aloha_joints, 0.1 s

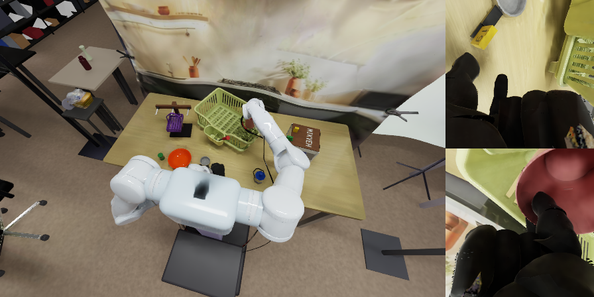R joints -30 -72 28 -70 -59 26 50, 640 -92 215, 8 26 -96, -96 28 0, 2, tips 24 -137 200, 15 -153 183, -4 -126 111, 10 -126 101, 20 -115 89. L joints 109 -62 -48 -132 133 -38 -33, 250 54 85, 9 29 -95, 62 -76 -18, 33, tips 5 135 199, 14 173 190, -1 135 104, 16 126 89, 28 121 85. Camera -138 -92 1042, 50 12 -86, 24 -97 0
[1.905, -1.078, -0.830, -2.299, 2.322, -0.662, -0.575, 0.35, 0.005, 0.135, 0.199, 0.014, 0.173, 0.190, -0.001, 0.135, 0.104, 0.016, 0.126, 0.089, 0.028, 0.121, 0.085, -0.519, -1.262, 0.489, -1.220, -1.023, 0.452, 0.864, 0.02, 0.024, -0.137, 0.200, 0.015, -0.153, 0.183, -0.004, -0.126, 0.111, 0.010, -0.126, 0.101, 0.020, -0.115, 0.089]

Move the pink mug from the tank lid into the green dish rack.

[1.905, -1.078, -0.830, -2.299, 2.322, -0.662, -0.575, 0.34, 0.005, 0.135, 0.199, 0.014, 0.173, 0.190, -0.001, 0.135, 0.104, 0.016, 0.126, 0.089, 0.028, 0.121, 0.085, -0.543, -1.290, 0.479, -1.167, -1.025, 0.449, 0.807, 0.00, 0.024, -0.137, 0.200, 0.015, -0.153, 0.183, -0.004, -0.126, 0.111, 0.010, -0.126, 0.101, 0.020, -0.115, 0.089]
